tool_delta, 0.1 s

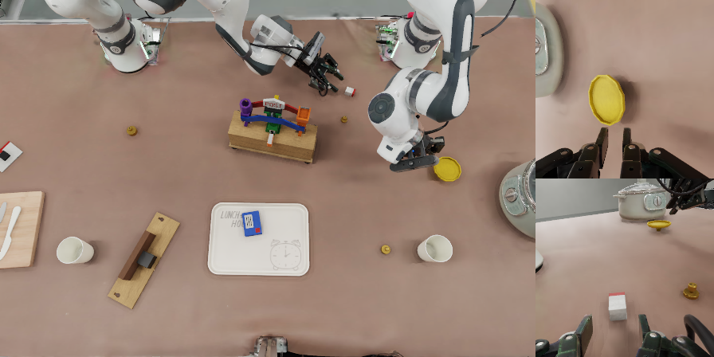R 230 1022 715, 82 39 -42, -46 2 -89, 48. L 476 961 412, 65 76 -3, -76 65 3, 16. Camera 1050, -2 94 33, 100 2 0

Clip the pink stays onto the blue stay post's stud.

R500498517500500498501 L500500500
